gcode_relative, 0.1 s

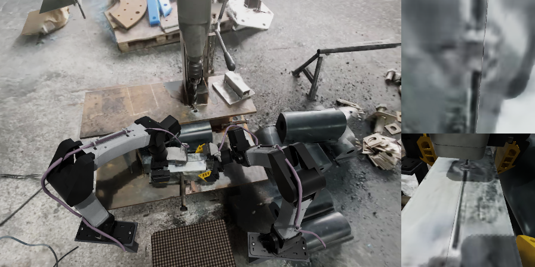R 262 -11 89, -17 93 -33, 98 20 4, 94. L 238 126 94, -2 -7 -100, -98 -18 3, 94. Camera -141 -35 885, 57 3 -82, 8 -100 1

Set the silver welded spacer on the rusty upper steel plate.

T1 G91 G1 X0.1 Y0.3 Z-1.0 A0.8 B0.1 C0.0 S94.0
T2 G91 G1 X0.3 Y-1.4 Z-1.5
